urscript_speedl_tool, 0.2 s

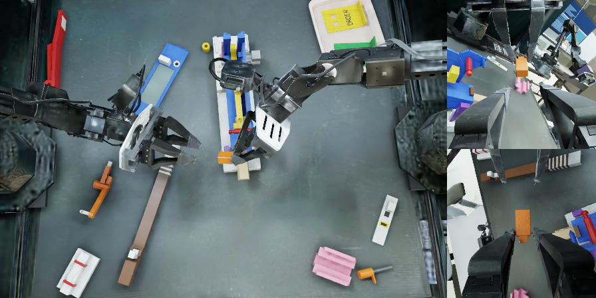R 18 689 163, -61 69 -40, 20 62 76, 17. L -58 700 170, 97 -2 -24, -20 -62 -76, 31. Camera 874, -1 97 24, 100 1 0

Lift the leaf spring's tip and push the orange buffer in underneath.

speedl(in_tool([0.000, 0.000, 0.000, 0.00, 0.00, 0.00]), a=5) # right
rq_move(255) # right
speedl(in_tool([-0.004, 0.000, 0.045, -0.01, 0.04, 0.01]), a=5) # left
rq_move(122) # left
